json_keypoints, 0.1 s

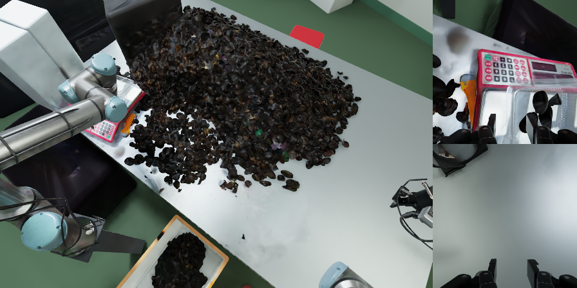R 342 -586 239, 0 0 -100, 55 84 0, 42. L 541 599 185, 4 38 -92, 11 92 38, 42. Camera 58 -15 1018, 44 10 -89, 23 -97 0
{"right": {"points": [341.7, -585.7, 358.8, 324.6, -611.7, 238.8, 358.7, -559.5, 238.8]}, "left": {"points": [535.6, 553.4, 296.1, 544.3, 627.5, 197.2, 537.4, 570.9, 173.4]}}

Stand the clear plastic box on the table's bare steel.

{"right": {"points": [341.6, -585.6, 358.8, 324.8, -611.6, 238.8, 358.7, -559.7, 238.8]}, "left": {"points": [539.2, 561.9, 279.4, 547.6, 632.5, 179.0, 541.4, 582.8, 158.2]}}
